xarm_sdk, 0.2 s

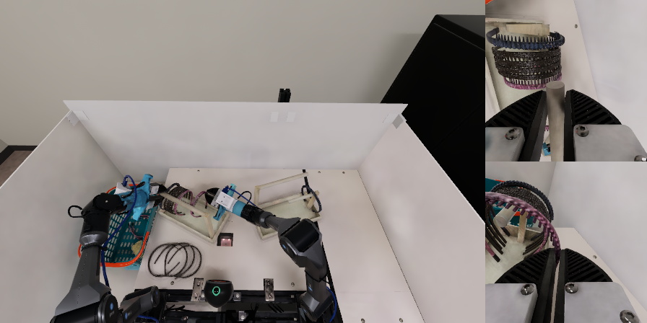R 392 110 143, 51 83 -20, 84 -43 33, 4. L 334 274 242, 63 -31 -72, 64 -31 70, 17. Camera -61 -38 923, 64 0 -77, 1 -100 1
right.set_servo_cartesian([392.4, 109.8, 142.8, 121.4, -67.0, 119.0])
right.set_gripper_position(32)
left.set_servo_cartesian([333.8, 273.7, 242.4, 135.7, 0.3, 63.9])
left.set_gripper_position(154)

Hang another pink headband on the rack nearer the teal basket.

right.set_servo_cartesian([386.6, 118.9, 133.1, 116.0, -69.6, 125.9])
right.set_gripper_position(0)
left.set_servo_cartesian([333.8, 273.7, 242.4, 135.6, 0.4, 63.9])
left.set_gripper_position(0)
